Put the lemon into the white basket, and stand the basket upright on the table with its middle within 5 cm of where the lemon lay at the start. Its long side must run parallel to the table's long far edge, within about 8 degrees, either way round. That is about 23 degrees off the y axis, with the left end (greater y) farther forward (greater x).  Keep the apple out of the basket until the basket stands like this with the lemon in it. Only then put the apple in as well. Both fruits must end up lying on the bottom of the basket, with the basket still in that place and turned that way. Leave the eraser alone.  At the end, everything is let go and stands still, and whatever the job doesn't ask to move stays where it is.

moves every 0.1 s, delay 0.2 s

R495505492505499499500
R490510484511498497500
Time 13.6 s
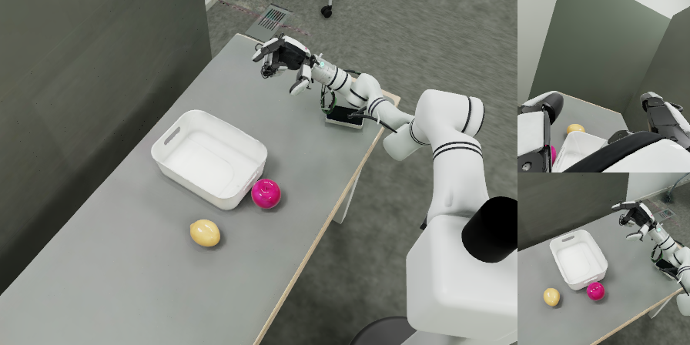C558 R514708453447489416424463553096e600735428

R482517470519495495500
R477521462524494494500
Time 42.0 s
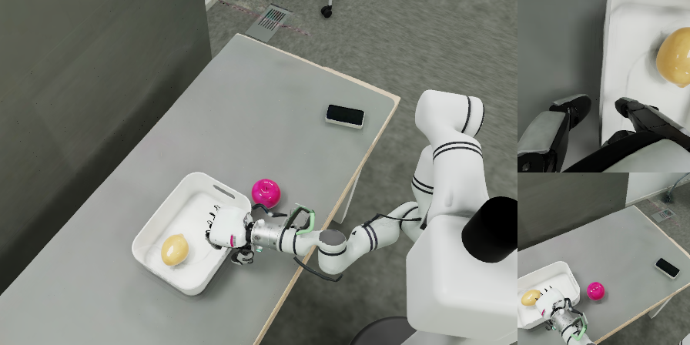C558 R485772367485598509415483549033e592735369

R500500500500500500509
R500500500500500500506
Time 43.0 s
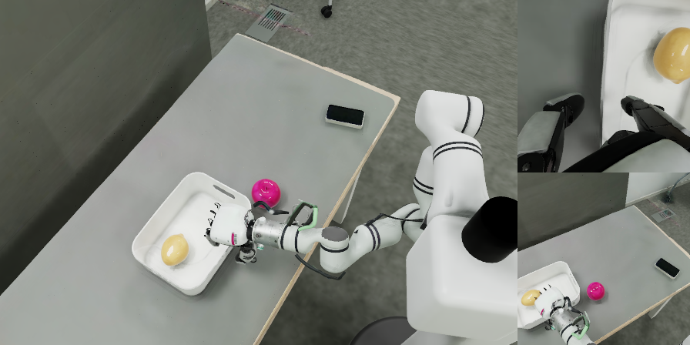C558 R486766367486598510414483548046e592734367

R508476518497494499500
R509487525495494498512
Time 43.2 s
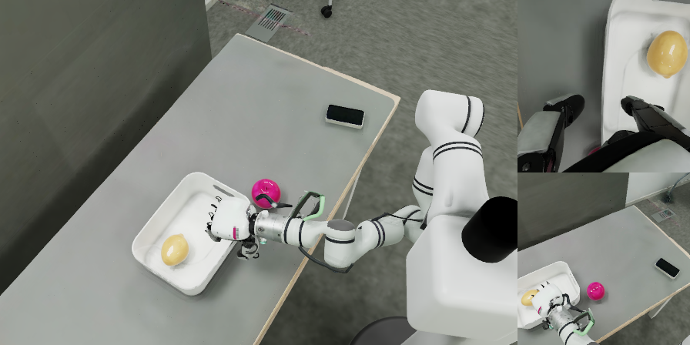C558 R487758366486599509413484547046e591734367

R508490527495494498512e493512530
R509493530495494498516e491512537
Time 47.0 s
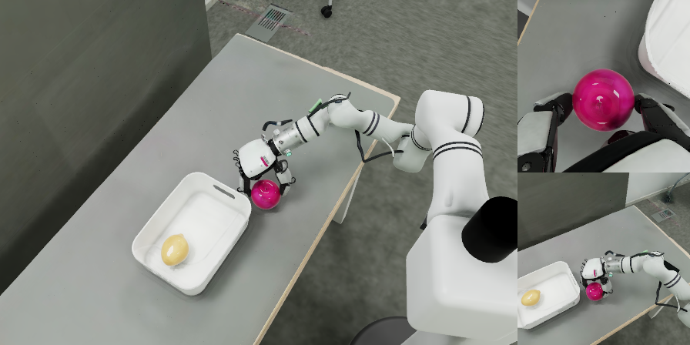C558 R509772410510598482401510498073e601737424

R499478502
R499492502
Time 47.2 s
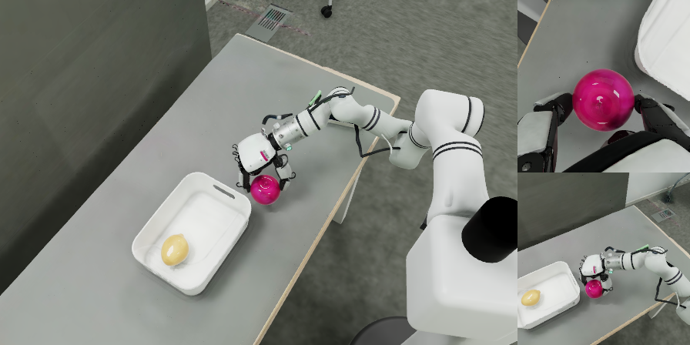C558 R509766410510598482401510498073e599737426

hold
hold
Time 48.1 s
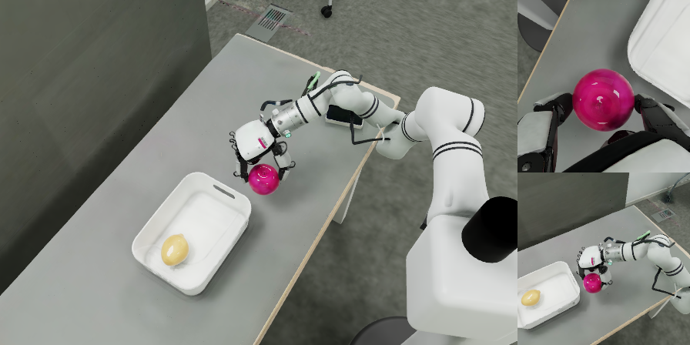C558 R507751409510598482401510499073e589733430

R451495468
R446498466
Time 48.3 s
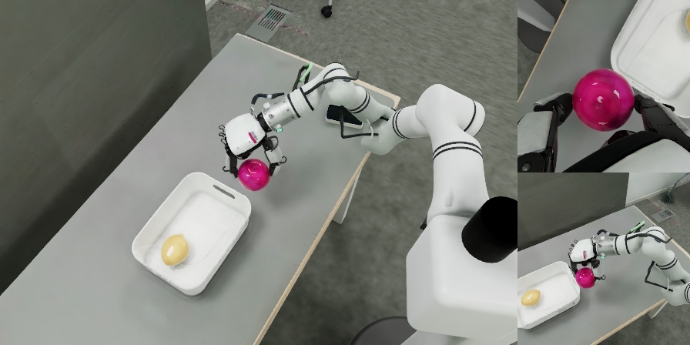C558 R499745406509598483400509499073e580730430

R447504467
R450508469
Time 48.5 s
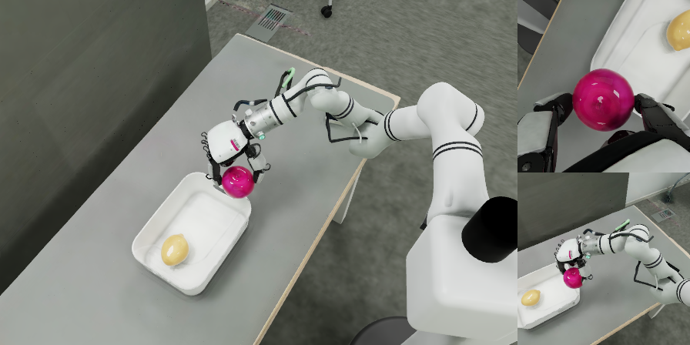C558 R489744400509598483400509499073e570728426

R468524480
R484537488
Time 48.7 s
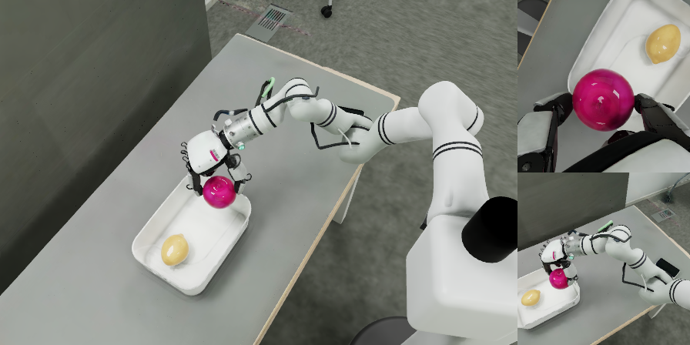C558 R478745394509598483400509498073e563726421

R496548496
R500548495
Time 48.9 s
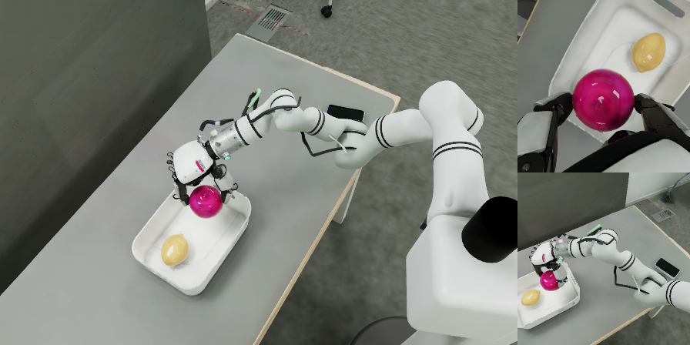C558 R472749390508598483400508498073e561726417

R502541496
R502535496
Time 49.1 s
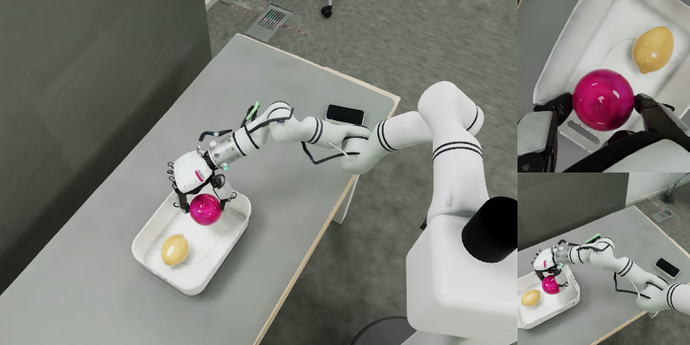C558 R472759390509598484400509498073e564729415

R501524497
R501518497
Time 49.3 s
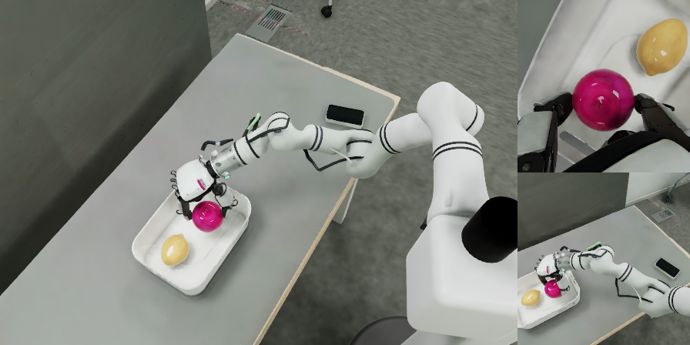C558 R472767389509598484400509498073e566731414

R500509497500499500521
R500504497500499500521
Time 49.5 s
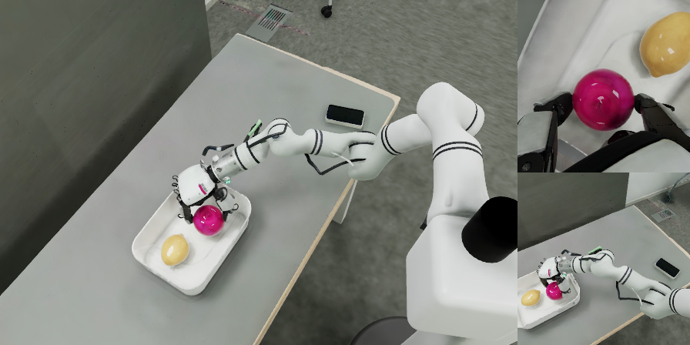C558 R472771389509598484400509498073e568732414

R500500498500500500518
R500500499500500500510
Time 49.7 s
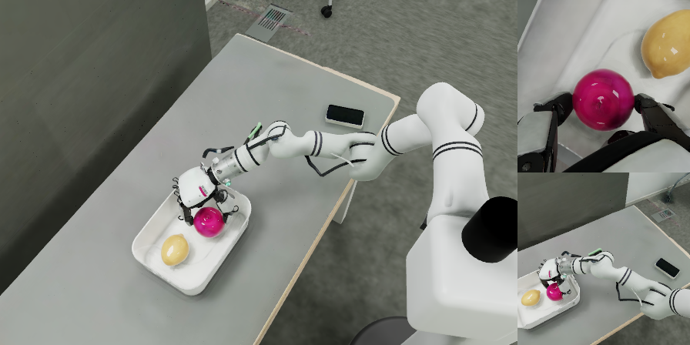C558 R472773389510598484400509498075e568732414

R500500498499500500507
R500500498499500500505
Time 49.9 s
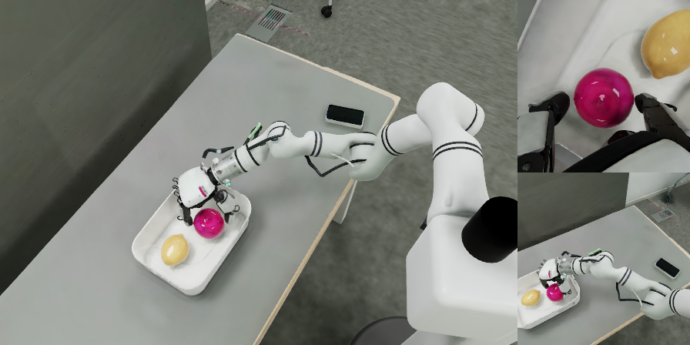C558 R472773389509598484400509498082e568732414

hold
hold
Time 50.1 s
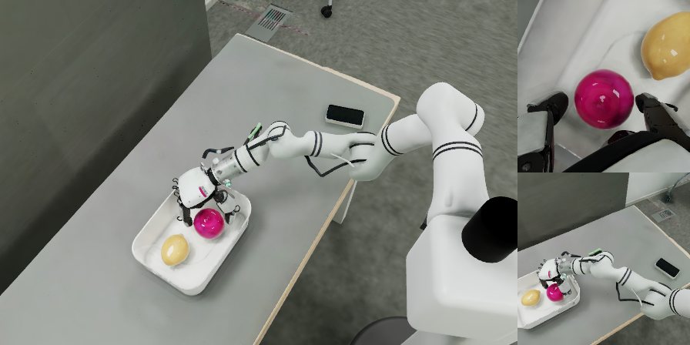C558 R472773389510598483400509498084e568732414

hold
R500487501
R499474502
R497450503
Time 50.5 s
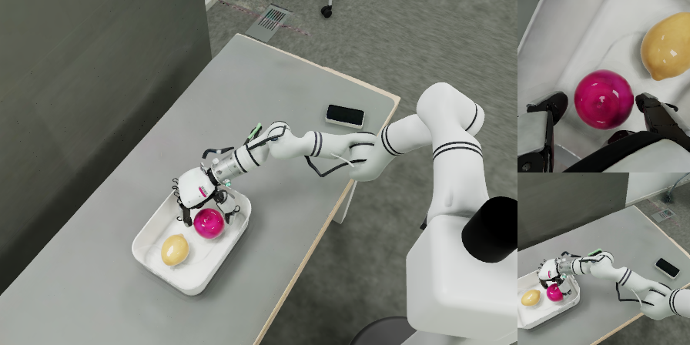C558 R473772389510598483400510498085e568732414

R497436505
R511435504
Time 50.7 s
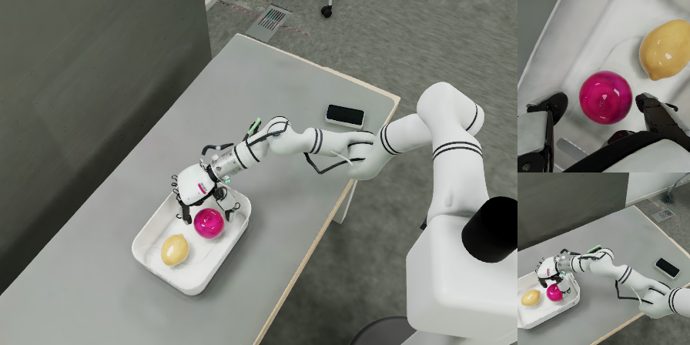C558 R473766388510598482401510498085e566730414

R527443503
R533462503
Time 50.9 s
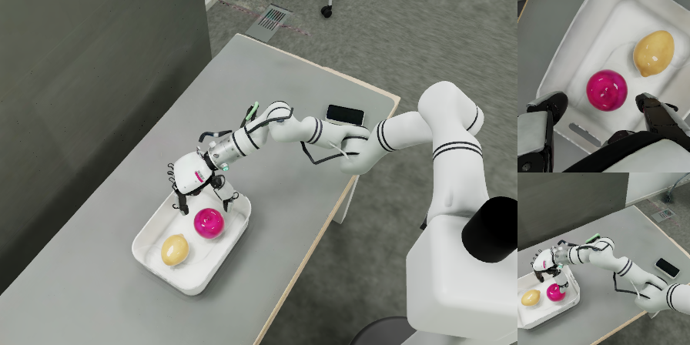C558 R473753389510598482400510498085e562727416

R528473503
R516488502
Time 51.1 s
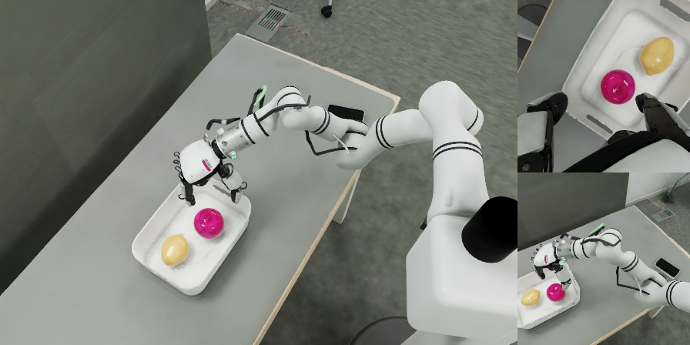C558 R479743389510598482400510498085e561726418

R506496501
R501500501
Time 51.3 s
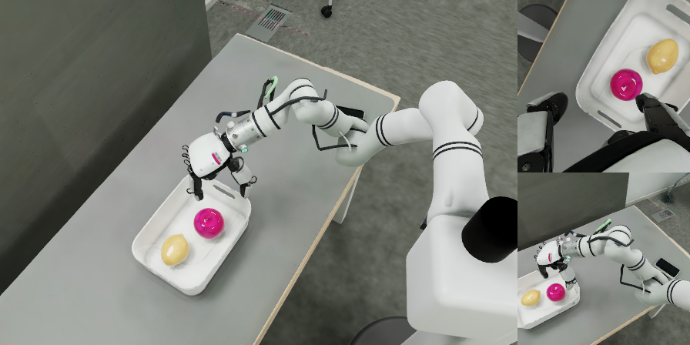C558 R483738389509598483400509498085e561725419

hold
hold
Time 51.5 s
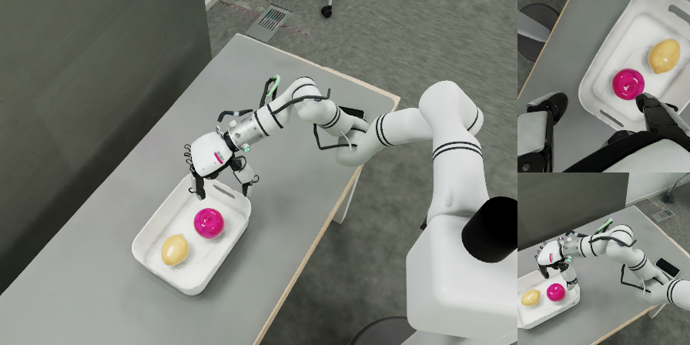C558 R484738389509598483400509498085e561725419

hold
hold
